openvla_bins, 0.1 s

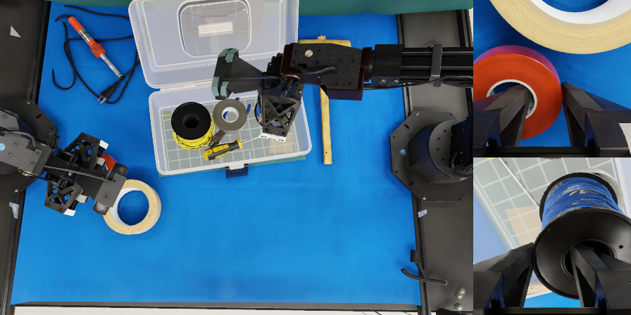R 77 -92 718, -3 20 98, 19 -96 20, 26. L -298 50 758, 8 24 97, -38 91 -20, 22. Camera 793, 5 -20 -98

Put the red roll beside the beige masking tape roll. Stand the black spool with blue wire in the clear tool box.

128 128 130 128 128 128 0 128 128 130 128 128 128 0
